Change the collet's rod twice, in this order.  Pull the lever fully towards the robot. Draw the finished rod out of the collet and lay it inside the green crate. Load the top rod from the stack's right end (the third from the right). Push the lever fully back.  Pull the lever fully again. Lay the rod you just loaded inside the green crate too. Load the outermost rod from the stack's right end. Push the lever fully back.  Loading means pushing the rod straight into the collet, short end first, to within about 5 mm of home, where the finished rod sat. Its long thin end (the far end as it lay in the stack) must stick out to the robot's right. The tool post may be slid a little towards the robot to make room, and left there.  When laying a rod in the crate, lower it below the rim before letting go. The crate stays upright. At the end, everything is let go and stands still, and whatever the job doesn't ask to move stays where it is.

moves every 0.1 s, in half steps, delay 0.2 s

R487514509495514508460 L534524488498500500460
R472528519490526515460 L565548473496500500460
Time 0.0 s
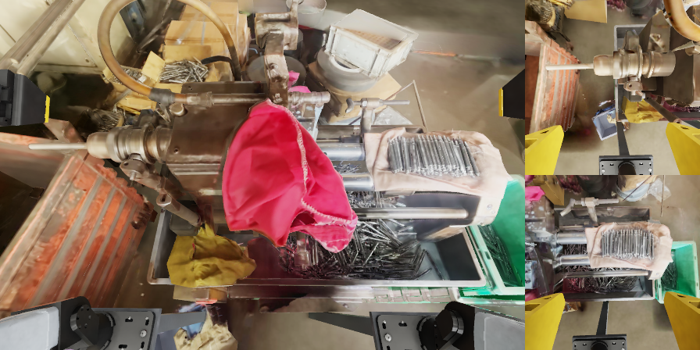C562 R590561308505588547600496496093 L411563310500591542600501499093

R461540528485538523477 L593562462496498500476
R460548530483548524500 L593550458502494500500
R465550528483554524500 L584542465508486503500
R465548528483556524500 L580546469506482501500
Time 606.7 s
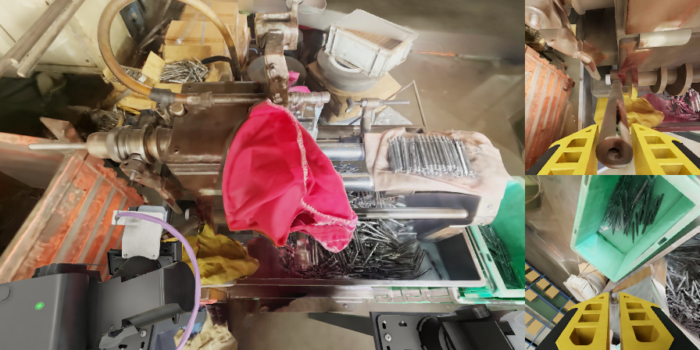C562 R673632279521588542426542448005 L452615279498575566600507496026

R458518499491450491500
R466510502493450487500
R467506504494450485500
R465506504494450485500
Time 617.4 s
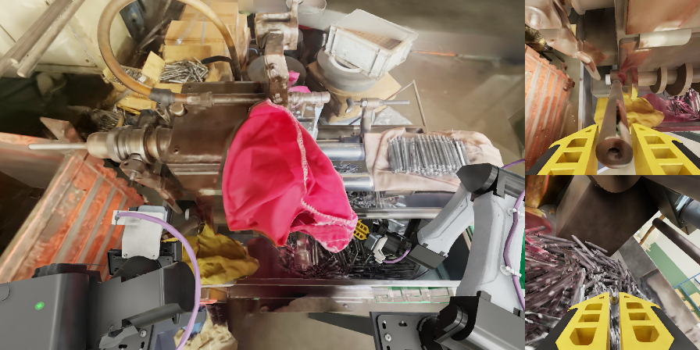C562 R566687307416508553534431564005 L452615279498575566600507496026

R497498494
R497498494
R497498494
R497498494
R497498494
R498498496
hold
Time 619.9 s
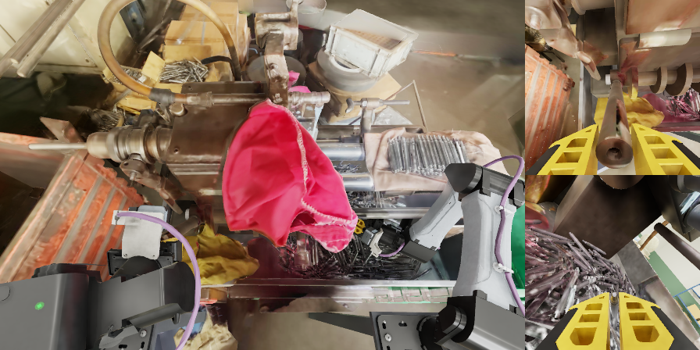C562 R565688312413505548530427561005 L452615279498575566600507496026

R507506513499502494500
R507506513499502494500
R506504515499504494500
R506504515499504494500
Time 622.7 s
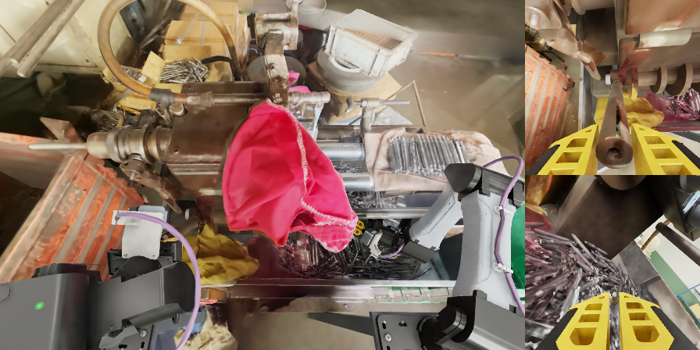C562 R564689311413506548530428563005 L452615279498575566600507496026

R507504513501502494500
R507504513499502494500
R507504513499502494500
R507504513499502494500
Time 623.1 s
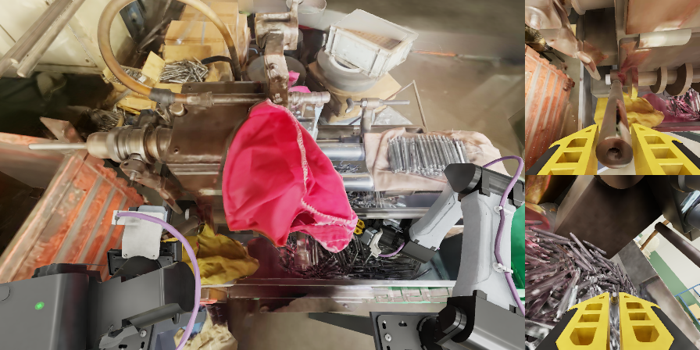C562 R565689312413505548530427562005 L452615279498575566600507496026

R508502515501502494500
R508502515501502494500
R508502517501502492500
R508502517501504494500
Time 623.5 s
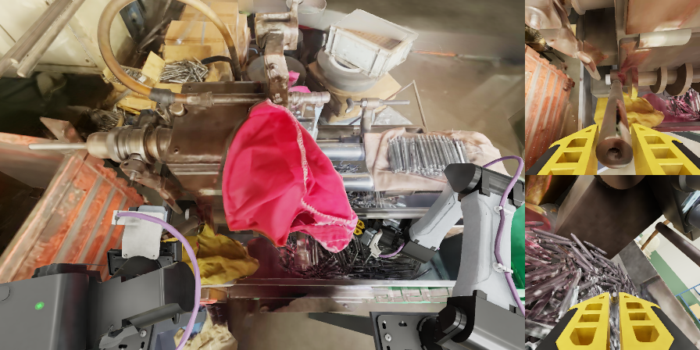C562 R564689312413505548530428562005 L452615279498575566600507496026

R508502517501504494500
R508502517501502494500
R507504513499502494500
R505504511499502494500
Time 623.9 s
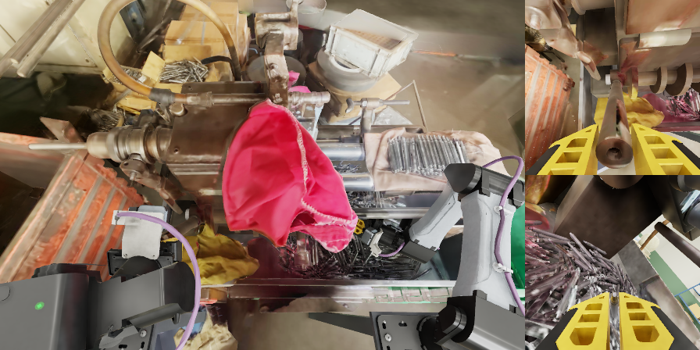C562 R565688312413505549530427562005 L452615279498575566600507496026

R507504513501502494500
R507504513501502494500
R507504513501502494500
R504510515499504490500
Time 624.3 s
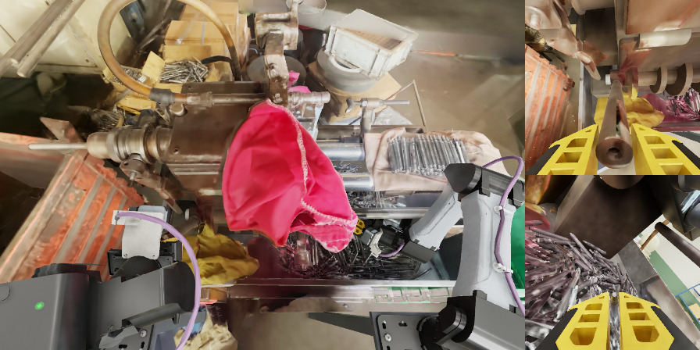C562 R565689312413505548530428562005 L452615279498575566600507496026

R504514517500504484500
R502518518500504482500
R504518517498504484500
R506514515500504486500
R508512515501506488500
R508510515499504488500
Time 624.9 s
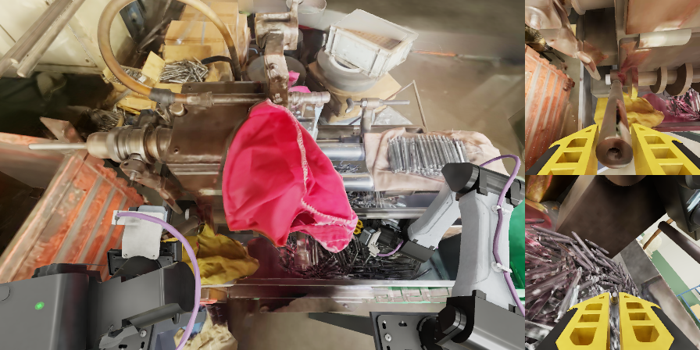C562 R564690312413508548528427562005 L452615279498575566600507496026

R508510515499504490500
R509510513499504490500
R508510515499504490500
R508510515499506490500
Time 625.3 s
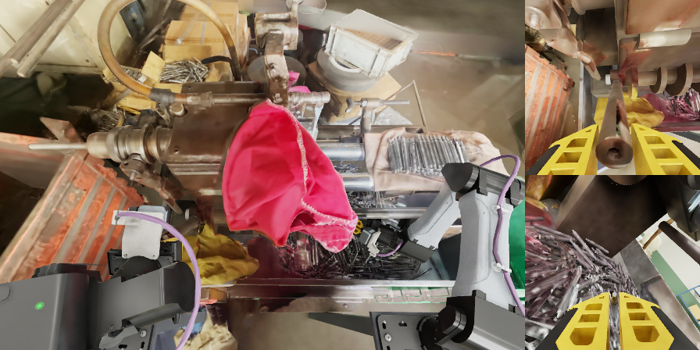C562 R564690313413508548527426562005 L452615279498575566600507496026

R508510515497506490500
R508510515497504490500
R507510513497504492500
R507510513497504492500
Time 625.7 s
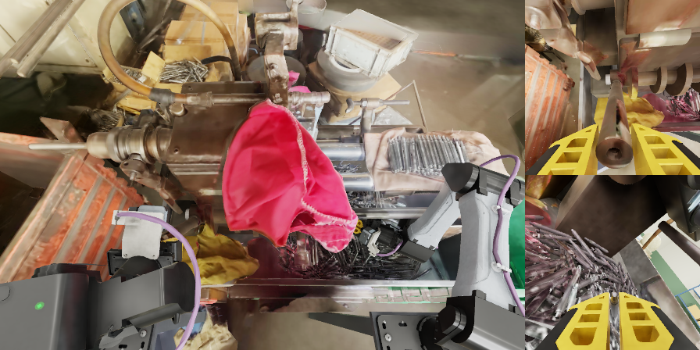C562 R564690313413508548527426561005 L452615279498575566600507496026

R509510513499504490500
R509510513499504490500
R508514515497506488500
R510520519494508483500
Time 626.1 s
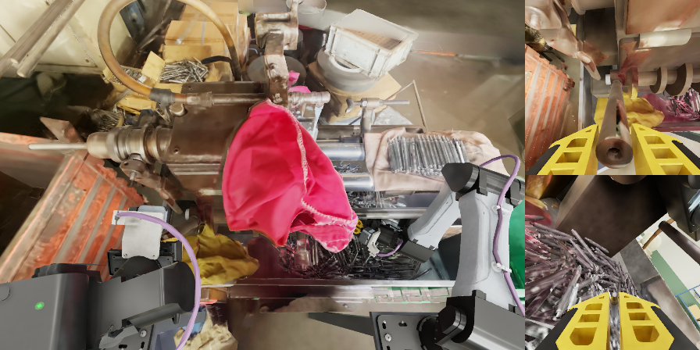C562 R564690313413508548527426561005 L452615279498575566600507496026

R510520519496508483500
R512524519492508483500
R512524519492510481500
R512522517494510483500
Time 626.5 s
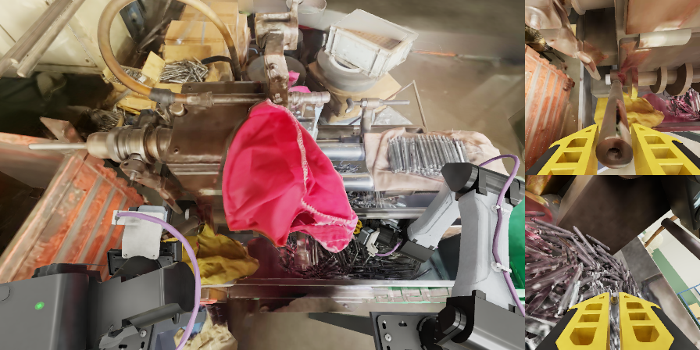C562 R564691313413511549526426562005 L452615279498575566600507496026

R512518517496508485500
R510514515495508487500
R511514513495506489500
R509512513495506489500
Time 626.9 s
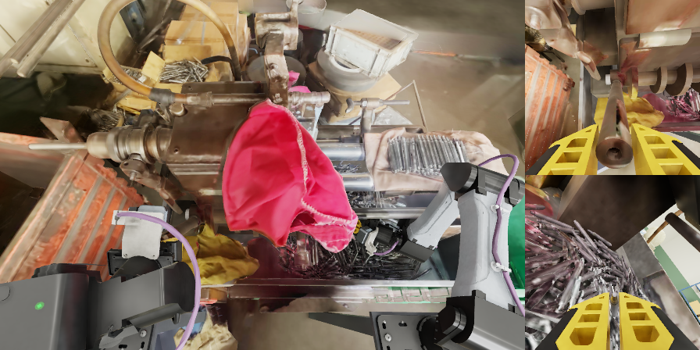C562 R565692314414514550524426563005 L452615279498575566600507496026

R509512513495506491500
R509512513497506490500
R509512513497506490500
R509512513495506491500
R509512513495506491500
R509512513495506491500
R509512513495506491500
R509512513495506491500
R509510511497506492500
R509508511497504492500
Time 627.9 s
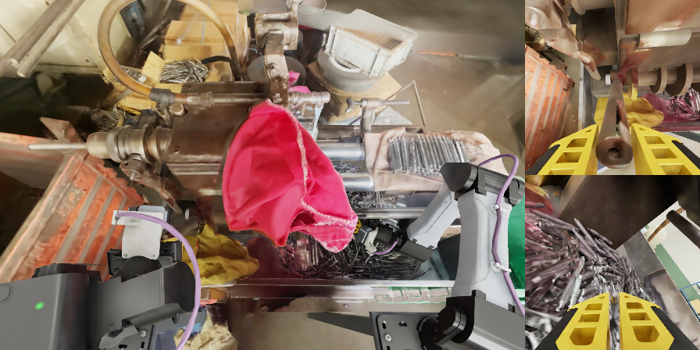C562 R565693314415515550524426563005 L452615279498575566600507496026

R507508509497504494500
R507508507499504494500
R507508509499504492500
R507508509499504494500
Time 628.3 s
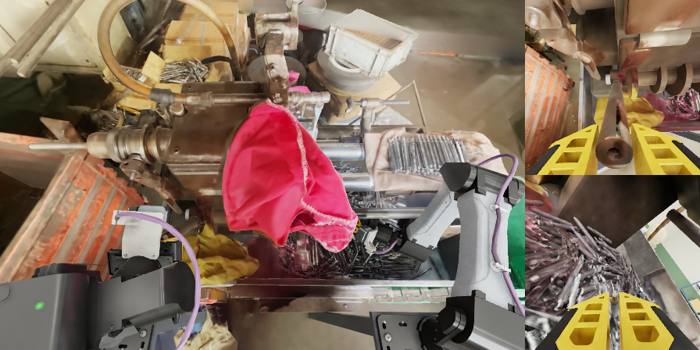C562 R565693314415516550524426563005 L452615279498575566600507496026

R507508507497504494500
R507508507497504494500
R507508507497504494500
R507508507499504494500
R507508507499504494500
R507508507499504494500
R511500495496506500500
R514494485495508506500
R512494483495506506500
R516490482495508508500
R518488482495508509500
R514488481495506509500
R514488483497506510500
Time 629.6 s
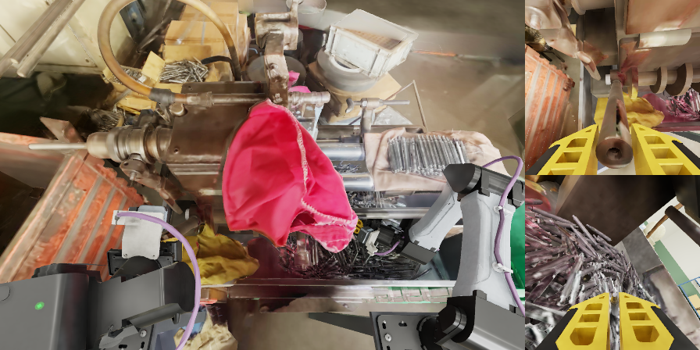C562 R567693313417516554527427563005 L452615279498575566600507496026

R514486485497506510500
R513486487497506508500
R513486487499506508500
R515486490499506508500
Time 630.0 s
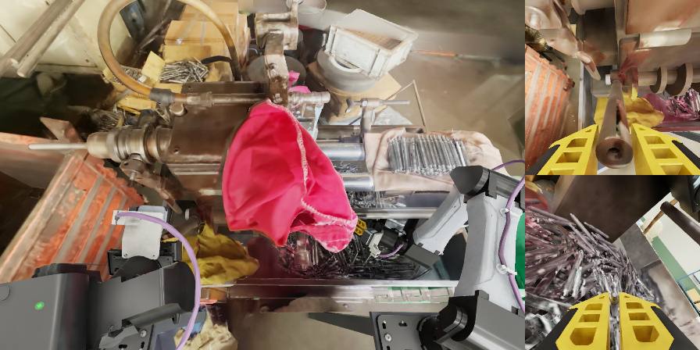C562 R569692312419516556530428563005 L452615279498575566600507496026

R515486492499506508500
R515488492501506508500
R511488493501504506500
R503488494501500506500
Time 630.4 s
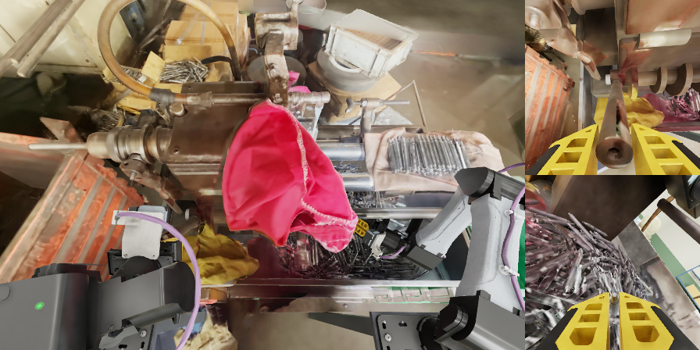C562 R571692312420515558532429563005 L452615279498575566600507496026

R499488494501498506500
R499488494501498506500
R499488494503498506500
R500486496504498504500
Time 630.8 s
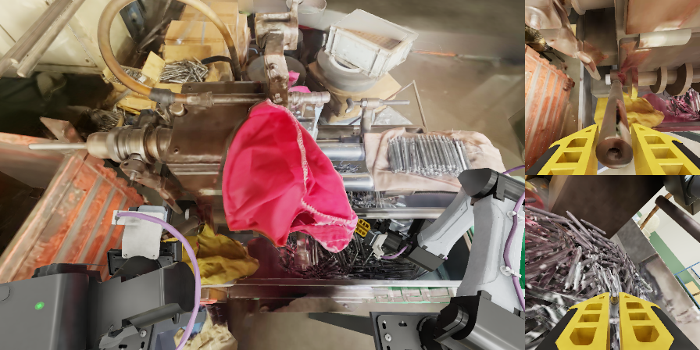C562 R572692311421515559533430563005 L452615279498575566600507496026

R500486496504498504500
R500486496503500506500
R500486496501500506500
R500486496501500506500
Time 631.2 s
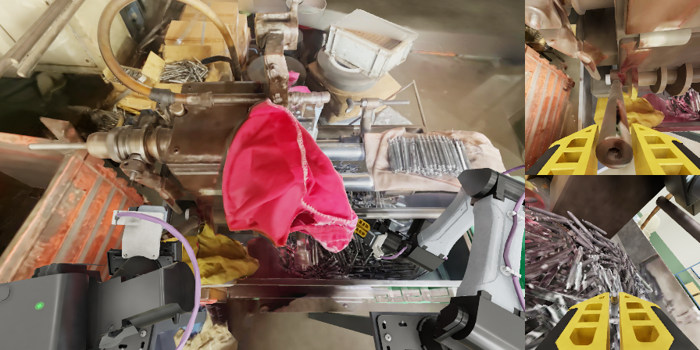C562 R572692311421516559533429563005 L452615279498575566600507496026

R500486496501498506500
R500486496503500506500
R508484497505502507500
R516482498505504507500
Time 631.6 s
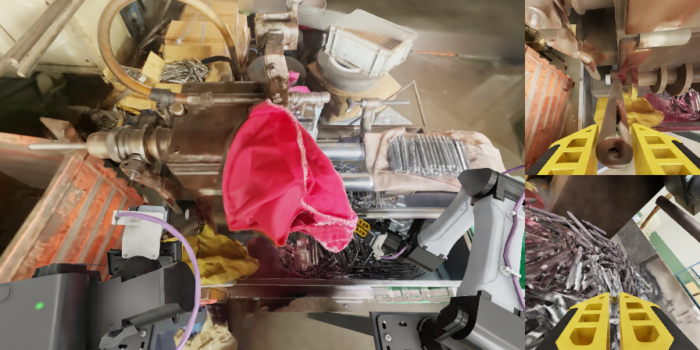C562 R572692311421515559533430563005 L452615279498575566600507496026

R515482496505504507500
R516480498508504505500
R514480498509502505500
R516478498511502505500
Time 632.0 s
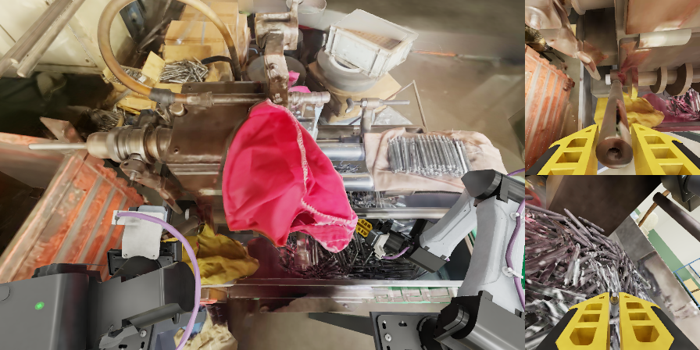C562 R574692311423515561535430562005 L452615279498575566600507496026

R518478500512504503500
R518476500512504503500
R516476500514502504500
R510476499512500503500
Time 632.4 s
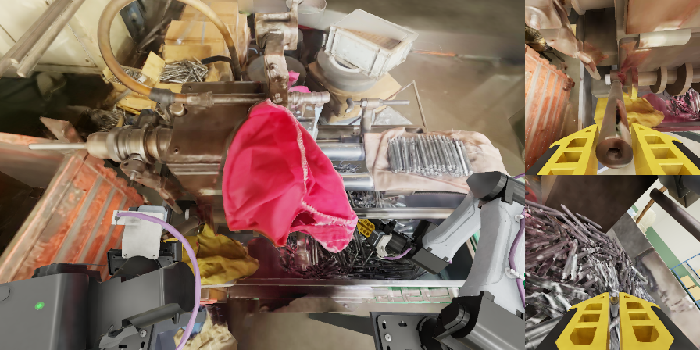C562 R576692311425515564537429560005 L452615279498575566600507496026

R506478499511498505500
R502478498511498505500
R502476500512498503500
R502478498511498505500
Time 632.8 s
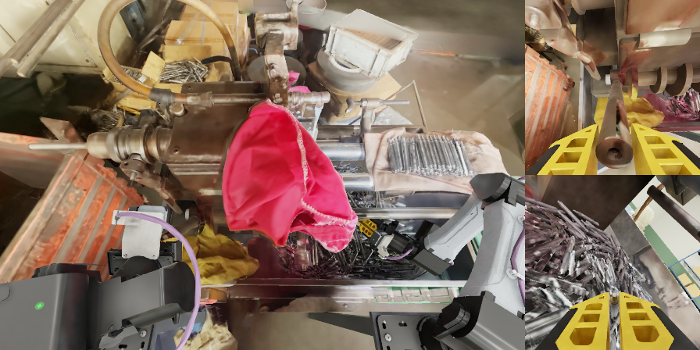C562 R577692312426515565538429560005 L452615279498575566600507496026

R500478498511498505500
R500478496509496505500
R500480496509496505500
R500480496509496505500
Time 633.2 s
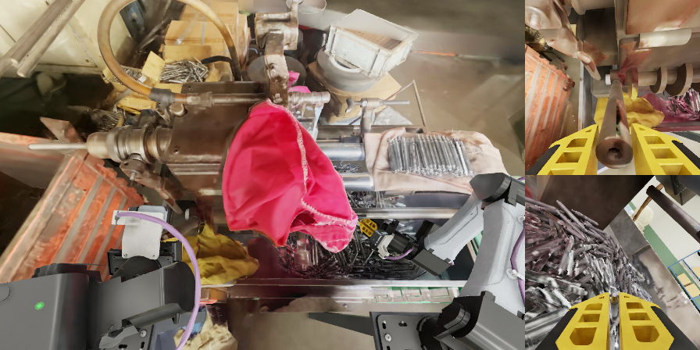C562 R578692312426515565538429559005 L452615279498575566600507496026

R502478498509498505500
R504478500511498505500
R504478500511498505500
R502478500509498505500
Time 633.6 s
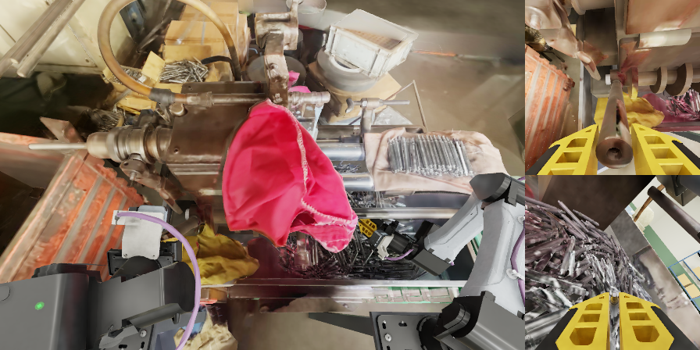C562 R577692311426515565537428559005 L452615279498575566600507496026

R502478498509498507500
R500480498509498507500
R500480496507496507500
R500480496507496507500
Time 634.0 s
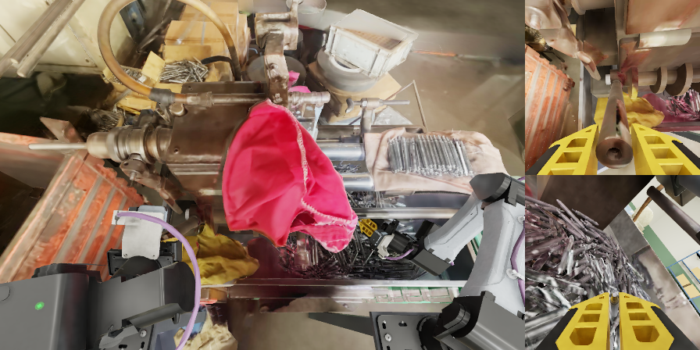C562 R578692312426515565537428559005 L452615279498575566600507496026

R498480496509496507500
R502478498509498505500
R502478500511498505500
R502478498509498505500
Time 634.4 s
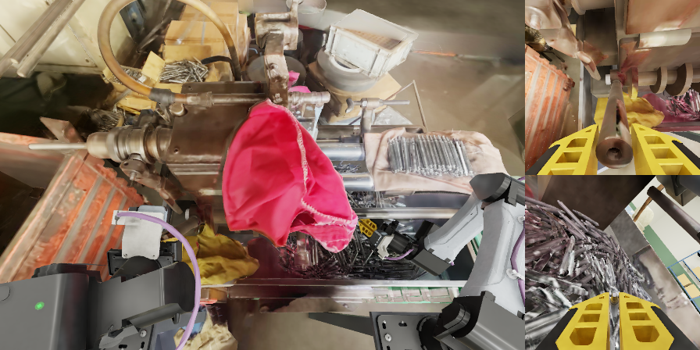C562 R577692312426515565537428559005 L452615279498575566600507496026

R500480498509498507500
R498480496507496507500
R499480494507496507500
R499482494507496507500
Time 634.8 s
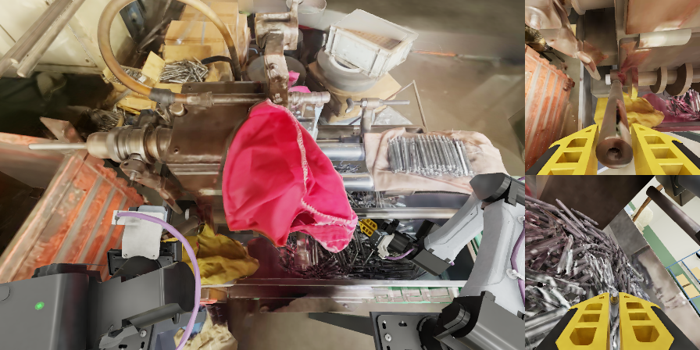C562 R578692312426515566537428558005 L452615279498575566600507496026

R500480496509496507500
R502478498509498505500
R502478498509498505500
R502478498509498505500
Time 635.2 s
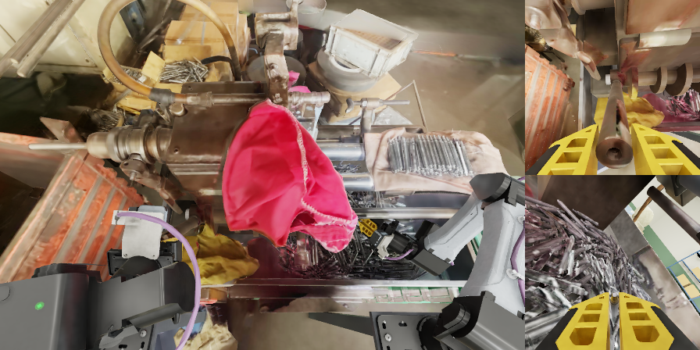C562 R577692312426515565537428559005 L452615279498575566600507496026

R492472495515492508500
R485466494521488508500
R481456490523486509500
R481448486523486509500
R484446482513488513500
R488442485502492520500
R495440489495496524500
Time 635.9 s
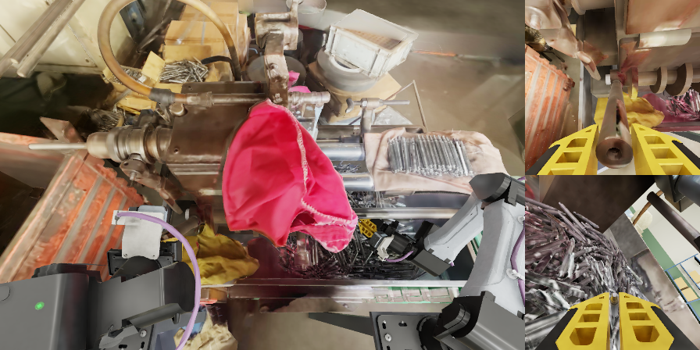C562 R576691310424513564536427558005 L452615279498575566600507496026

R499442490491498527500
R494438483482500532500
R489436477474500535500
R507436477470508533500
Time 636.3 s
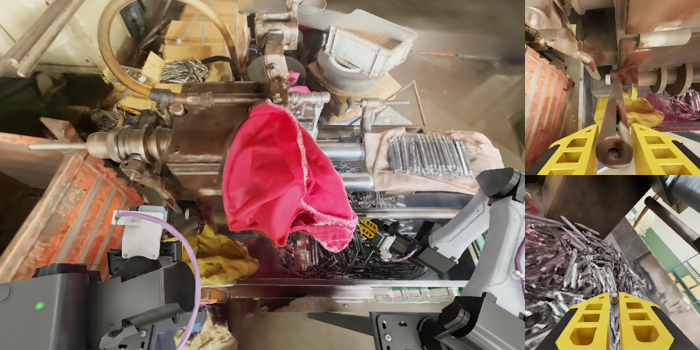C562 R575687308423514563540435564005 L452615279498575566600507496026

R528444483467516528500
R544452487465522522500
R548460487462524518500
R544464485458522517500
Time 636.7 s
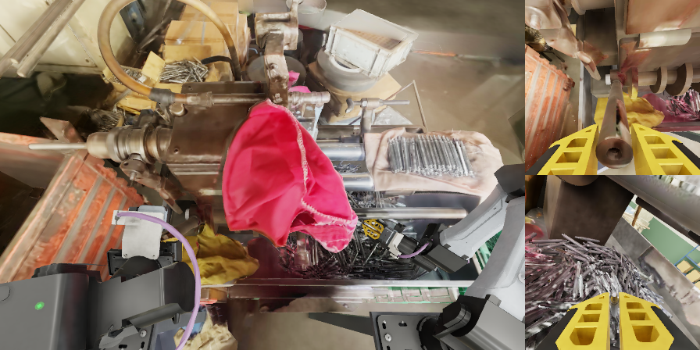C562 R578681306426517565551451571005 L452615279498575566600507496026

R544468483454522517500
R544470485456522515500
R538470484460520516500
R528474483466518514500
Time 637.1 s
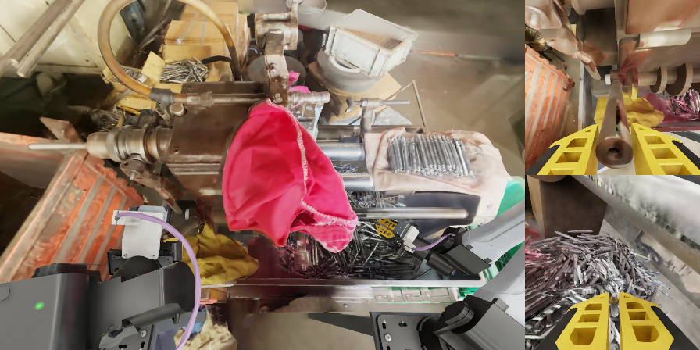C562 R586678304434529569561467572005 L452615279498575566600507496026

R522476484470514515500
R515476488476512513500
R515474490481510512500
R515472492485510510500
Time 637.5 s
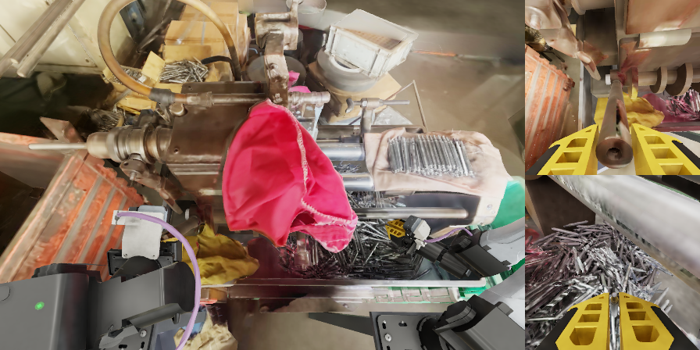C562 R591677302439539569567479571005 L452615279498575566600507496026

R515472492487510511500
R515472492487510511500
R509474493491508509500
R503474494495506509500
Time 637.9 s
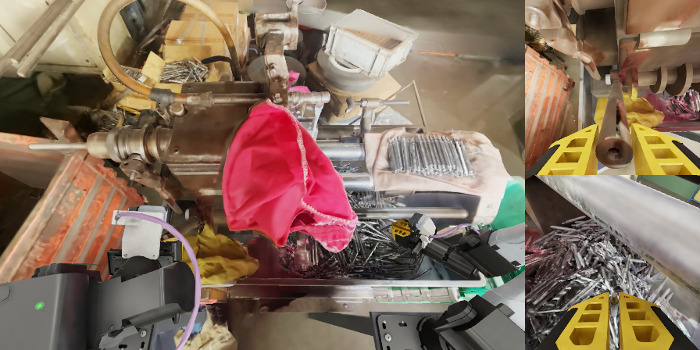C562 R594676302441544568570485570005 L452615279498575566600507496026

R498476498499504510500
R498476498501504510500
R500476500503504508500
R500476500503504508500
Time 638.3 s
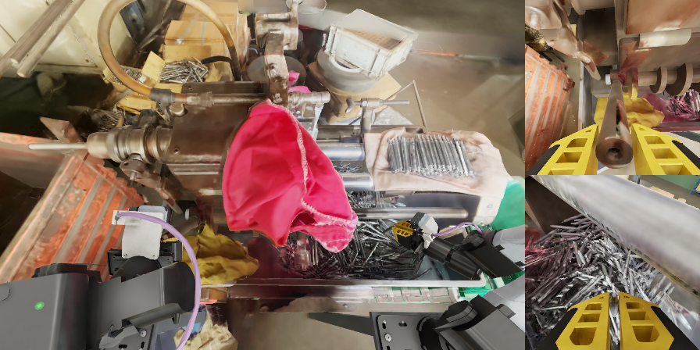C562 R594676301442546567571488569005 L452615279498575566600507496026

R500476500503504508500
R500476500503504506500
R500474500503502506500
R500476500503502506500
